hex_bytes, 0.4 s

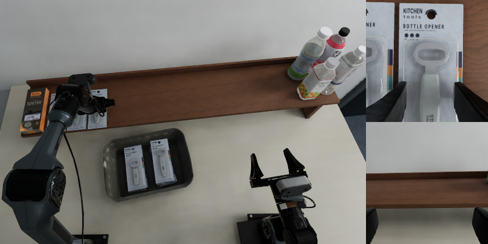R 275 660 226, -17 0 99, 98 3 17, 100. L -300 741 433, -4 93 37, 99 -1 13, 46. Camera 902, 2 89 45, 100 -2 0

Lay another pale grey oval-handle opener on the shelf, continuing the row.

80080080080080080000080380C7F97FB811800682
